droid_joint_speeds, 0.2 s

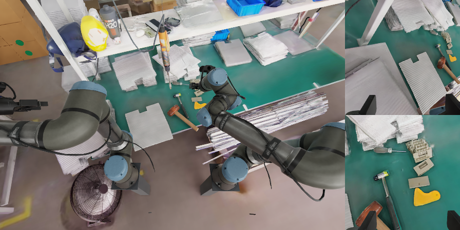R joints -46 -69 -124 -49 73 41, 462 -152 307, 54 8 -84, 0 -100 -10, 88. L joints 2 -91 -79 -136 62 99, 246 647 422, 50 -51 -70, -12 -84 54, 87. Camera -192 -1 1055, 52 2 -85, 1 -100 -1

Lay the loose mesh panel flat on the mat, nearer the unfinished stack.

[0.95, -0.53, -0.46, 0.97, -0.35, 0.90, 0.00, 0.00, 0.00, 0.00, 0.00, 0.00, 0.00, 0.01]
